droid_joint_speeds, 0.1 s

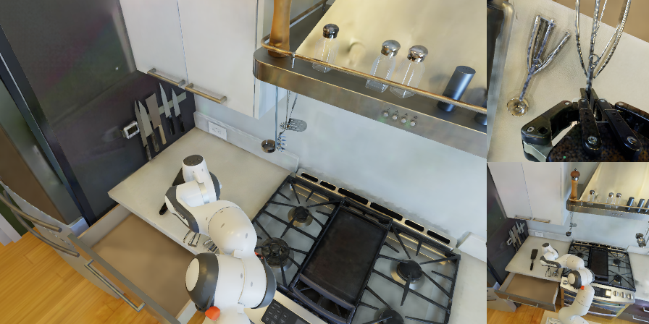R joints -22 34 68 -105 -36 117 39, 510 373 80, 2 0 -100, -34 94 0, 9. Camera -29 -202 1164, 59 40 -70, 57 -82 0

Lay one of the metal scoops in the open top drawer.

[0.01, 0.00, -0.01, 0.00, 0.01, 0.00, 0.00, 1.00]
